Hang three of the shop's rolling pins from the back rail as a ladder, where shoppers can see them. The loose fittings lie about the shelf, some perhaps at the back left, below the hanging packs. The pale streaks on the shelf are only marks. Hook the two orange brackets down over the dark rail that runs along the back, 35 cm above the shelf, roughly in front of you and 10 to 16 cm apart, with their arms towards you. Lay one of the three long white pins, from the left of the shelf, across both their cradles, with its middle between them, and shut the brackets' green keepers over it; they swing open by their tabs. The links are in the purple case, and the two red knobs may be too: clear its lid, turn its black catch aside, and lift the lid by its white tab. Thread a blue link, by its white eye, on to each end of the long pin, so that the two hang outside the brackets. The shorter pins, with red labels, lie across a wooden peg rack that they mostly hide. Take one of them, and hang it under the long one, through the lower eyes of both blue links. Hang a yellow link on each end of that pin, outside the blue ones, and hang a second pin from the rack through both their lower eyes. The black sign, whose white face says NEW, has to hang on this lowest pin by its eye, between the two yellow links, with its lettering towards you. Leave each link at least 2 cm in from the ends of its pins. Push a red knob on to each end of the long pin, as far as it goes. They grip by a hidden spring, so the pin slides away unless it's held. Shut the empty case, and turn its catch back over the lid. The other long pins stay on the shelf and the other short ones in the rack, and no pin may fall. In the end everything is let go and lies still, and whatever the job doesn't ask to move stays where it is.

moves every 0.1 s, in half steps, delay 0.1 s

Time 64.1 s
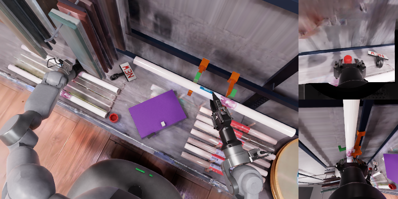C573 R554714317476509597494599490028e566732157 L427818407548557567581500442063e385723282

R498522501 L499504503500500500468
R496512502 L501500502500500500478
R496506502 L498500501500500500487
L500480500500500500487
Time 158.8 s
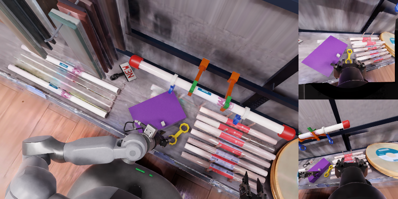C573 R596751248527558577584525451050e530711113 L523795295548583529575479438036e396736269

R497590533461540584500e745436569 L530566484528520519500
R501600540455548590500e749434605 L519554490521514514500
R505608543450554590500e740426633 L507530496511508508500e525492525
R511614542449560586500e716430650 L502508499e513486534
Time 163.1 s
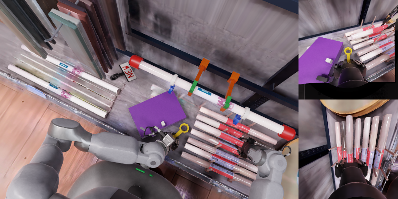C573 R603797287496592538458533415029e574729168 L534814298542582538568500426015e411731285

R423408548563500478490e427526389 L478398493494510472490
R379428542567498480490e391538386 L441400486496514450490
R373420552572498487490 L418402478497516431490
R367428544568494496490 L383424472506512435490e313412450
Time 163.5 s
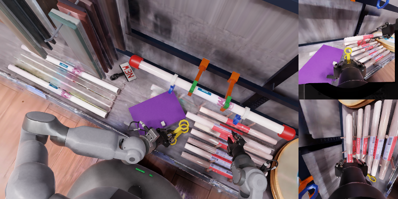C573 R587783295507569572465569437029e563732153 L528795298567567533559480422015e393722287

R365442536563494503490 L381426477518504440490e359426439
R366448533559494509490e391526470 L380432483522498448490
R360458527551490516490e398526487 L376438496527494452490
R366462524543492520490 L377442502530494459490
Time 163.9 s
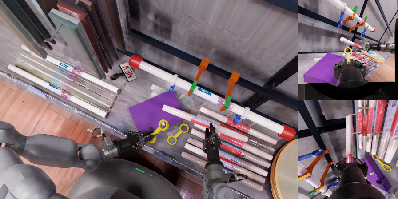C573 R560771303502530595466590472029e543736143 L504777295589525538544469416015e364707276

R366458521538494520490 L377448507531496465490e422504324
R378452522524494512490 L389442521529496473490e427522251
R393448521513496507490 L371422539532494474490e450532193
R430440521505500497490 L355432550528494485490e458498255
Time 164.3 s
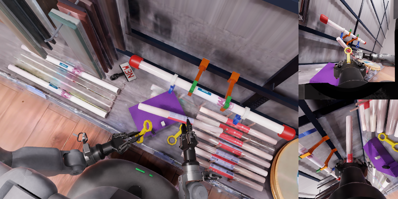C573 R533761308496508600459591491029e529740143 L491764293592494538535472411015e354706254

R453446518500502491490 L351444557524494494490e464470326
R477456512500502491490e516502505 L384464546517496502490e476466395
R482462509498502492490e528500506 L448482530507496505490
R484446517488502473490 L485464524496506505490
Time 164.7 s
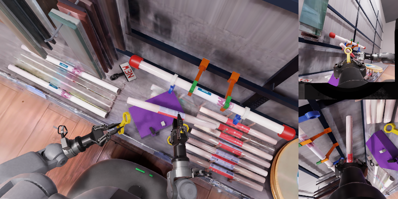C573 R527755310498511599463592489029e527741145 L471757300591488539537481409015e349704231

R483418527481504456490 L481448533487514509490e468442521
R503406535488504461490 L490442537489516513490e475446513
R517424536493502470490 L497450529490512510490
R534462518496502484490e544506536 L503468514496508505490
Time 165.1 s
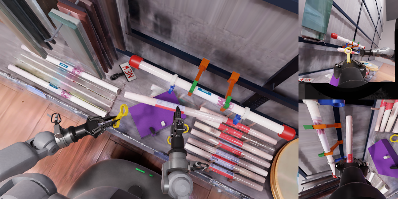C573 R527745316506524597489597477029e533743152 L468749306595498532531475408015e345696233

R536478504e539494504 L504488503
R526496498 Le503512480
R514492501 Le503512480
R503492501 L499496503
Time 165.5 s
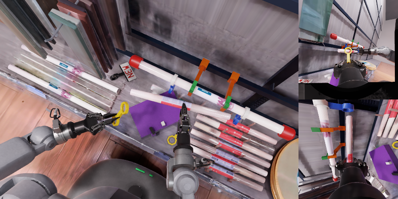C573 R533742317508525597492597476029e538744156 L469747307595500530529474408015e344693235

R503494501 L499496503
R503494501
R503494501
R503496501
